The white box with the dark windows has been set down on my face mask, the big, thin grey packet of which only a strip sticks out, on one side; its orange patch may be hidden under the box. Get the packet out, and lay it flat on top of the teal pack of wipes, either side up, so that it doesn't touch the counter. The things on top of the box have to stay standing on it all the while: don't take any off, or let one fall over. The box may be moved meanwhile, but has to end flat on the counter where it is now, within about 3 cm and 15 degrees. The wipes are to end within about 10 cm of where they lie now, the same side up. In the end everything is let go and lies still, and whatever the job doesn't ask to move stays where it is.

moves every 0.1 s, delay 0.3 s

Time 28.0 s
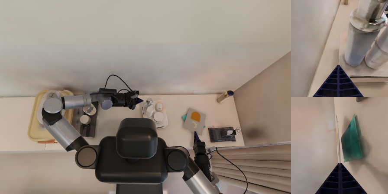C569 R594779291504525597498597475003e587702194 L503759341583553516519500402000e393687304

R500505499498500500498
R500505499
R500506499
R500506499498500500498
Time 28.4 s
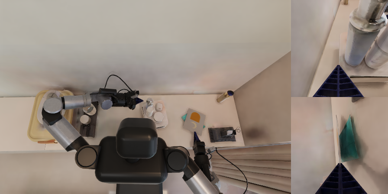C569 R594781291504527596498596473003e587702195 L503759341583553516519500402000e393687304

R501507498496500500498
R501507497496500500498
R500507497496500500498
R500507497496500500498
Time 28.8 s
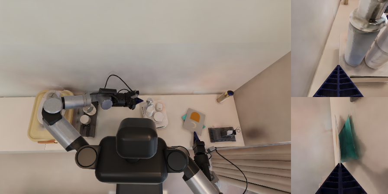C569 R594782292504528596498596472003e588703195 L503759341583553516519500402000e393687304

R500507497496500500498
R500507497496500500498
R500505497
R500504497
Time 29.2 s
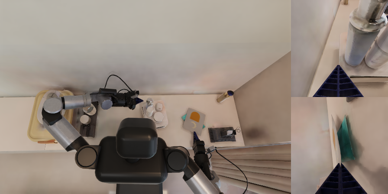C569 R594784292504531595498595469003e588702195 L503759341583553516519500402000e393687304

R501504497
R501504497
R500503497
R500503497
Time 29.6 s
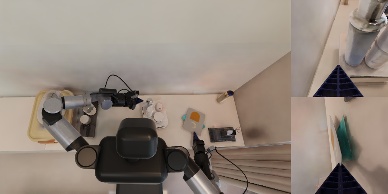C569 R594784292504533594498594467003e588701195 L503759341583553516519500402000e393687304

R500503498
R500502499
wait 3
R501501499500500500514
R501501499499500500508
R500498502500500500514
R499496503500500500508
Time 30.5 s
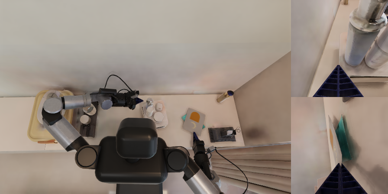C569 R594785291504534594498594466005e588701195 L503759341583553516519500402000e393687304

R499497496500500500506
R499498489
R500500486
R500500486
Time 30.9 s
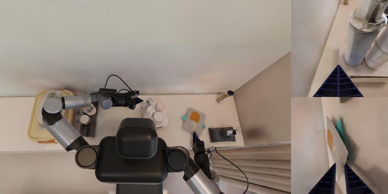C569 R594786291504536593498593464019e588700195 L503759341583553516519500402000e393687304

R500499488
R500499489
R501499491
R501496490500500500510
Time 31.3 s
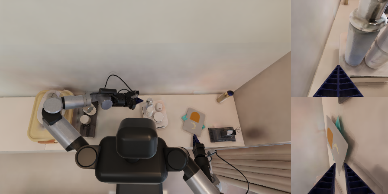C569 R593785286504535593498594465020e587698195 L503759341583553516519500402000e393687304

R500492489500500500510
R500492490499500500506
R500490492500500500511
R499488492500500500511
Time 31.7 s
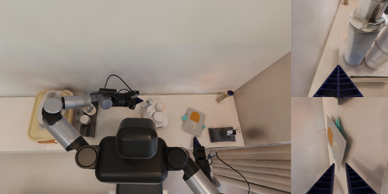C569 R593784282504535593498594465026e587696194 L503759341583553516519500402000e393687304

R499488492500500500506
R500492496
R500497500
hold
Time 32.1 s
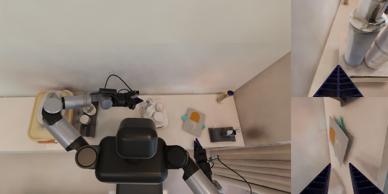C569 R593780278504536593498593464039e586691194 L503759341583553516519500402000e393687304

hold
hold
hold
hold
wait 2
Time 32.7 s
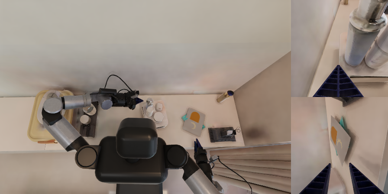C569 R593779277504535593498594465039e585690194 L503759341583553516519500402000e393687304

hold
hold
hold
hold
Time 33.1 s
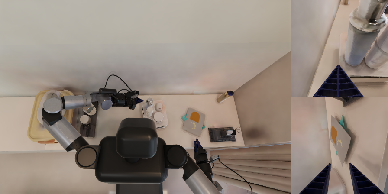C569 R593779277504535593498594465039e585690194 L503759341583553516519500402000e393687304

hold
hold
hold
hold
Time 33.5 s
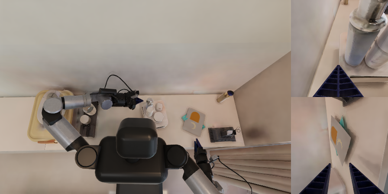C569 R593779277504535593498593465039e585690194 L503759341583553516519500402000e393687304

done
